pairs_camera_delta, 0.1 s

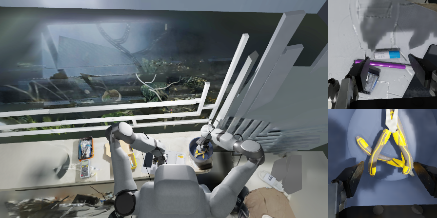R 321 344 1478, 4 58 82, -72 -55 42, 78. L -35 445 1431, 1 55 83, -97 20 -12, 60. Camera 1470, 1 -56 -83

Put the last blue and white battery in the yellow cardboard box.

R: position x=-2 y=-23 z=-29 rotation rx=+0.3 ry=-0.2 rz=+0.1 grip=+1 | L: position x=+2 y=+8 z=+12 rotation rx=+0.0 ry=+0.0 rz=-0.2 grip=-1
